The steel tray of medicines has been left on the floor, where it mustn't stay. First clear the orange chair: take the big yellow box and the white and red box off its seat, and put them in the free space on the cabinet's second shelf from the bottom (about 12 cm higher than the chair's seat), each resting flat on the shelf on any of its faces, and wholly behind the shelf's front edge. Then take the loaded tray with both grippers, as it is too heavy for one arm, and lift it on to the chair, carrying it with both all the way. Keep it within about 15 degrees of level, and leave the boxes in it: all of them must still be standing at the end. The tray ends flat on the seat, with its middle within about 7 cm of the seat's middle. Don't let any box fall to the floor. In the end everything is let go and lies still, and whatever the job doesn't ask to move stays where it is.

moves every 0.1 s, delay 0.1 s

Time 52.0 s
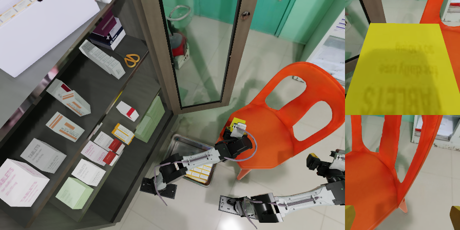C566 R640738299522555580597496476094 L557770343531553579593502462057

L449484520503482498500
L448485519503482498500
L448486519503483498500
L448485519503483498500
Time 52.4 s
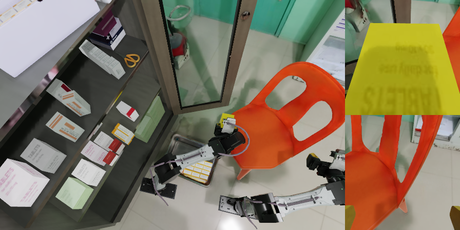C566 R640738299522555580597496476094 L544767349519553583597502477057

L448485518503483499500
L448486517503483499500
L448487517503483499500
L447488517503483499500
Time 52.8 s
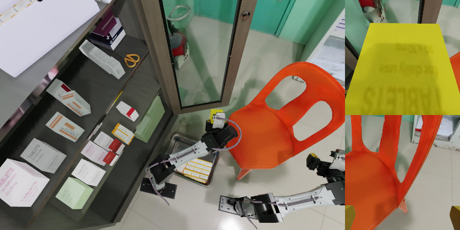C566 R640738299522555580597496476094 L532763355507553585600502491057

L447488516503483499500
L448488515503483500500
L448488515503484500500
L449488515503484500500
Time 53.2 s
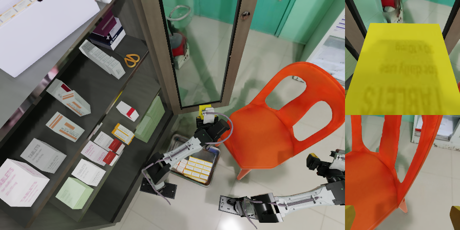C566 R640738299522555580597496476094 L518761362494553585600502506057

L448488514503484500500
L449488513503484500500
L450488513504484500500
L450487514504484500500
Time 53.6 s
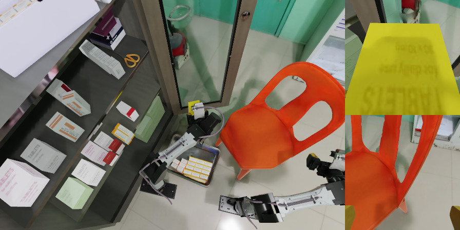C566 R640738299522555580597496476094 L505759368482553583598502520057

L450486513504484500500
L450485513503484500500
L451482513504484500500
L453478515505485499500
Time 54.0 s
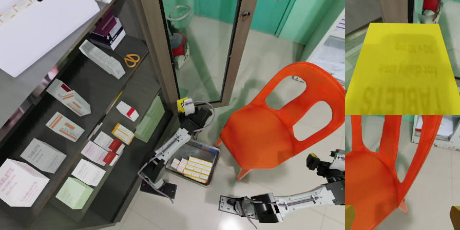C566 R640738299522555580597496476094 L490760373470555578594504533058

L455477516506485499500
L454479515506485500500
L454482515505485500500
L455484515504485501500
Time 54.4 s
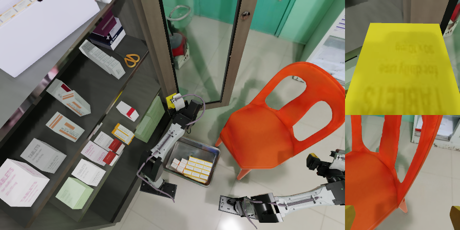C566 R640738299522555580597496476094 L477756379460554574589502546058

L455487516503485501500
L456491517502486501500
L456495517501486502500
L457496517501486502500
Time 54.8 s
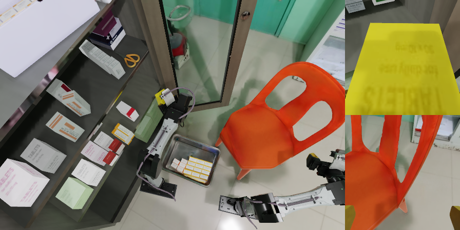C566 R640738299522555580597496476094 L463752385450553569581500558058

L458496517501487502500
L458496517501487502500
L457497517501487501500
L457497517501487501500
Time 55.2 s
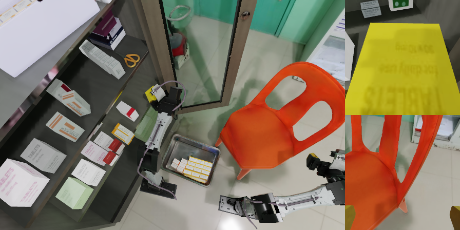C566 R640738299522555580597496476094 L450752391442553562573500568058

L458498517500488501500
L459499517500489501500
L459499518500490501500
L459500518500491501500
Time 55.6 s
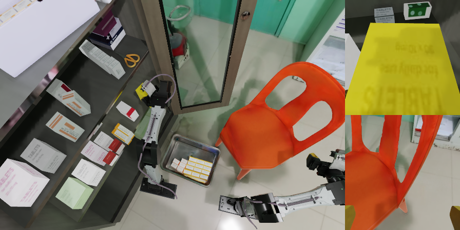C566 R640738299522555580597496476094 L436751397435553554564500577058

L461502520500494501500
L463504520499496502500
L475504514
L482510512
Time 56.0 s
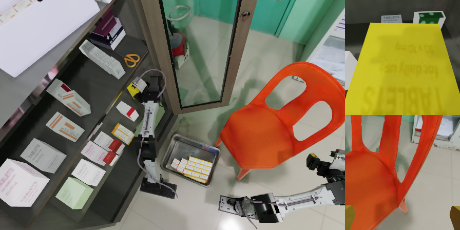C566 R640738299522555580597496476094 L424752404432554549558500581058

L486513510
L486517509
L486521504497499502500
L490527500495499502500
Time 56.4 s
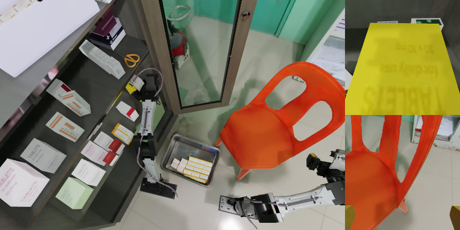C566 R640738299522555580597496476094 L420752408432551552559496581058

L493528498494499501500
L495527497495499501500
L495524497496499501500
L494524497496499502500
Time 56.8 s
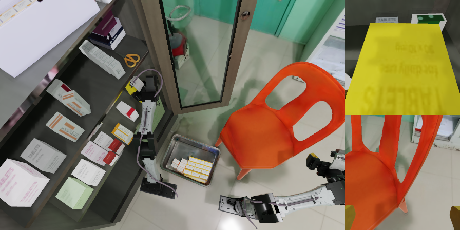C566 R640738299522555580597496476094 L420757408432552552559497580058

L494521496496499502500
L494519496496498502500
L494516495496498501500
L494513496497498501500
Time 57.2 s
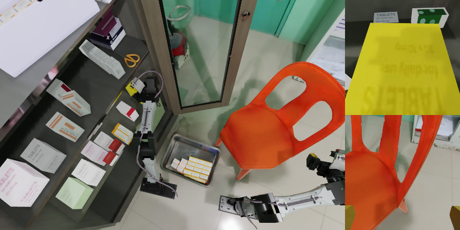C566 R640738299522555580597496476094 L420760409432552552560498580058

L494513496497498501500
L494513496497498501500
L494513496497498502500
L493513496497498502500
L494510496497498502500
L494508497498498501500
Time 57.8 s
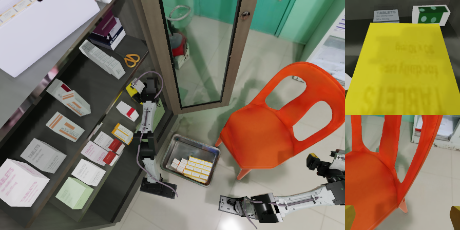C566 R640738299522555580597496476094 L420762408432553551560499580058

L495508497498498501500
L495508497498498501500
L496508497498498501500
L496508497498498501500
L495508497498498502500
L495508497498498502500
L496508497498498501500
L496508497498498501500
L496508497498498501500
L496508497498498502500
L495508497498498502500
L495508497498498501500
L496508497498498501500
L496508497498498501500
L496508497498498501500
L496508497498498502500
L496508497498498502500
L496508497498498502500
L496508497498498501500
L496508497498498501500
L496508497
L496508497
L498504498498499501537
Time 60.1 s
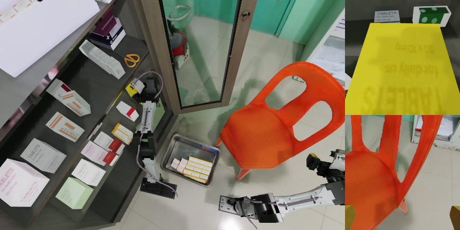C566 R640738299522555580597496476094 L419762408432552551559499580058

L500500499498499501537
L500500500498499501520
hold
L501498503
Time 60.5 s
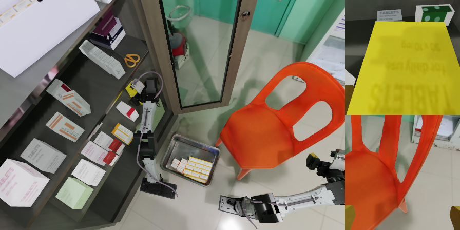C566 R640738299522555580597496476094 L419762408431553549559501581093

L501496503
L501496503
L501497502
L501498501
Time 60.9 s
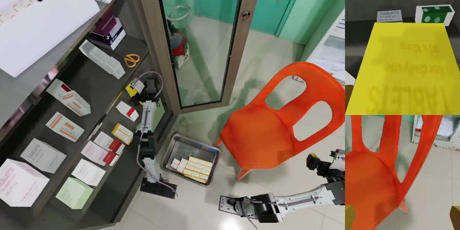C566 R640738299522555580597496476094 L419762408431553549558501581093

L501499501
L501498501
L501499501
L501499501
L501499501
L501498501
L501499501
L501498501
L501498501
L501498501
L501498501
L501498501
L501499502
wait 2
